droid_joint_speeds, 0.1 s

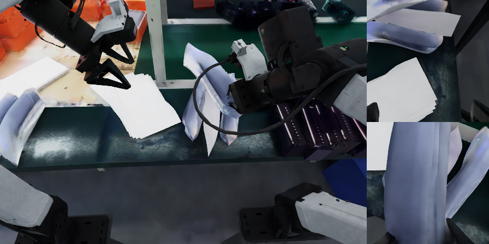R joints 20 58 53 -50 -6 -4, 248 -153 199, 51 29 -81, 44 -90 -4, 36. L joints -12 94 95 -82 38 75, 287 94 256, -1 -63 -78, -100 1 0, 79. Camera -74 -10 571, 57 -4 -82, -5 -100 1

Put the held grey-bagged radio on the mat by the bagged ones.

[-0.23, -0.16, -0.06, -0.16, 0.45, 0.72, 1.00, 0.00, -0.01, -0.02, 0.00, 0.00, -0.01, 0.18]
